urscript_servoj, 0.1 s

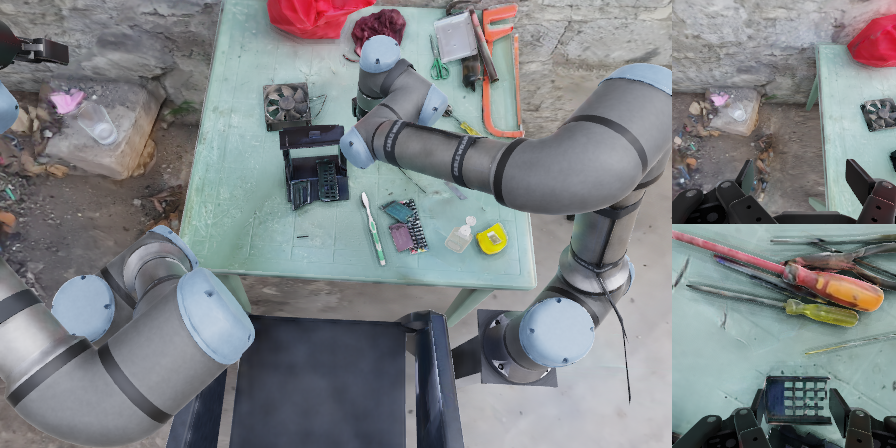R joints -42 -113 -105 -52 90 105, 483 -92 60, 0 -1 -100, -84 -54 1, 64. L joints -44 -52 -110 -85 69 41, 375 490 444, 51 1 -86, 2 -100 -1, 87. Camera -161 -26 1108, 37 1 -93, 5 -100 1
servoj([-0.7285, -1.9767, -1.8258, -0.9152, 1.5719, 1.8374]) # right
rq_move(70) # right
servoj([-0.7647, -0.9109, -1.9214, -1.4785, 1.2088, 0.7100]) # left
rq_move(1) # left

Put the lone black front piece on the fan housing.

servoj([-0.6746, -1.8927, -1.9461, -0.8636, 1.5835, 2.3335]) # right
rq_move(103) # right
